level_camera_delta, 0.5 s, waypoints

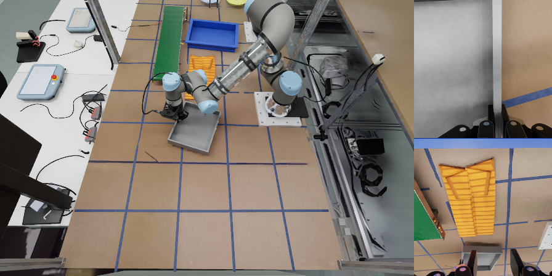R 68 697 1288, 0 79 -62, 100 -5 -5, 40. L -123 971 656, -1 100 0, -96 -1 29, 9. Camera 1027, 4 87 49, 100 -4 0

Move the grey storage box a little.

R500500500500500500499 L493507489500479500491
